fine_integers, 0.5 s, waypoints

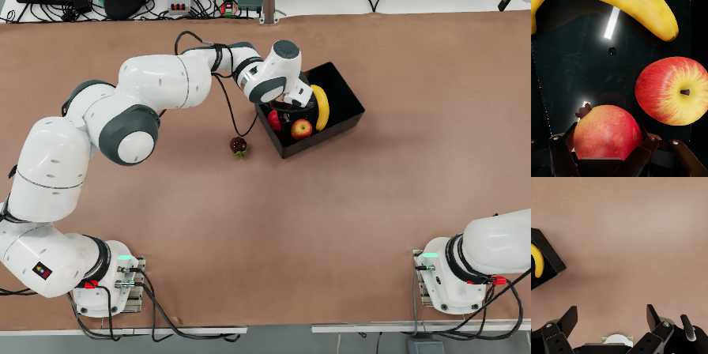R 528 -577 460, -11 0 -99, -5 -100 1, 89. L 486 -20 34, -2 2 -100, -94 -33 1, 78. Camera -95 22 1034, 34 1 -94, -1 -100 -1
52771,-57651,45999,31285,-828,-1694,8924,48589,-2037,3420,-25582,18169,351,7833

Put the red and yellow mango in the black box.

52770,-57650,46002,31285,-829,-1694,8920,48318,-2404,3697,-25633,18207,24,8960
